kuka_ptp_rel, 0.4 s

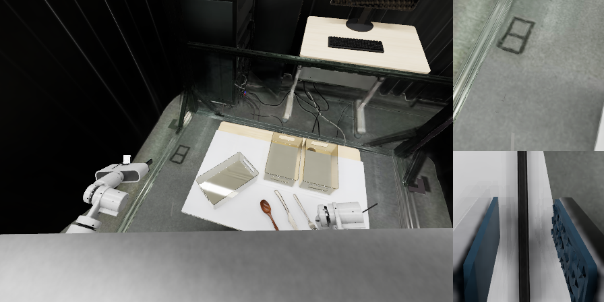R joints -109 105 97 -102 -37 90 110, 160 -396 22, -21 -40 -89, -89 46 0, 24. L joints -81 -91 104 -98 18 44 -21, 523 411 132, 75 0 -67, 1 -100 1, 94. Torso joints 283. Base. Camera 60 -1 887, 56 2 -83, -1 -100 -3

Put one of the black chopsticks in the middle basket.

R: PTP_REL {A1 0.20, A2 -0.98, A3 -0.78, A4 0.48, A5 0.65, A6 0.70, A7 0.68}
R: GRIP(22.8)
